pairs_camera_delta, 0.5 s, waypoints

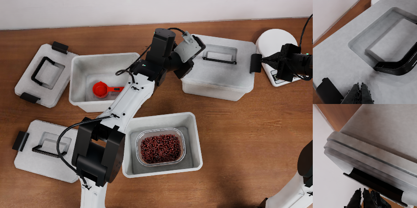R 337 -137 816, -55 -23 80, -21 97 13, 0. L 119 -157 852, 70 -28 66, 54 81 -23, 0. Camera 913, -4 -33 -94

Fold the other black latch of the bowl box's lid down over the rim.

R: position x=-2 y=+22 z=+33 rotation rx=-3.3 ry=+0.0 rz=+0.0 | L: position x=+4 y=+6 z=+6 rotation rx=-1.5 ry=-0.5 rz=+0.1
